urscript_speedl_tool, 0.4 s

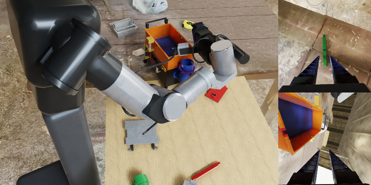R 216 620 941, -25 24 94, -28 -95 16, 34. L -391 866 1257, -43 87 -25, -49 0 87, 39. Camera 895, 0 73 69, 100 0 0

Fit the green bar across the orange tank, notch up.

speedl(in_tool([0.000, 0.000, 0.000, 0.00, 0.00, 0.00]), a=5) # right
rq_move(171) # right
speedl(in_tool([-0.002, 0.000, 0.019, 0.00, 0.00, 0.00]), a=5) # left
rq_move(162) # left
